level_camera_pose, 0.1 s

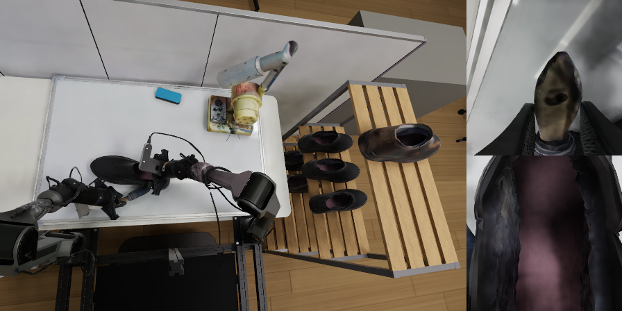R -80 963 215, -52 85 7, 12 -1 99, 75. L -178 1000 117, 50 87 2, -50 27 82, 26. Camera 1057, 23 93 30, 97 -24 0
R480741304448585507512499599075 L456750279550587502450527582026

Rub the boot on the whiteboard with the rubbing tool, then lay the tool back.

R480742302450586506510499599035 L462750280549587507444525579000
